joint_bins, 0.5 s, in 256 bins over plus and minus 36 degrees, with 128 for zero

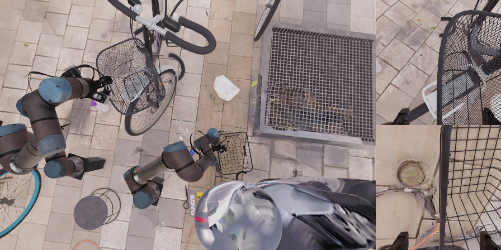R joints 47 -36 100 -152 -125 117, 428 -727 246, -42 -39 -82, 42 -88 21, 87. L joints 40 -74 38 -66 -71 88, 545 -4 984, 37 6 -93, 66 -72 21, 87. Camera 389 -476 1812, 12 4 -99, 31 -95 0

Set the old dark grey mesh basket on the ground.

128 128 128 128 128 128 254 133 121 153 108 127 133 111
